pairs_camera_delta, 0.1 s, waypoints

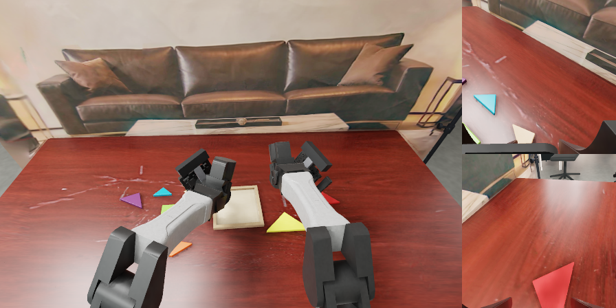R 254 100 803, 79 3 62, 42 70 -57, 74. L -103 98 818, -51 -23 83, 75 -59 29, 52. Camera 702, -1 -73 -68

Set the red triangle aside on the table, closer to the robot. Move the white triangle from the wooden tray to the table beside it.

R: position x=-1 y=+24 z=+14 rotation rx=-3.1 ry=+1.1 rz=-0.1 | L: position x=+0 y=+18 z=+9 rotation rx=-2.3 ry=-1.0 rz=+0.6
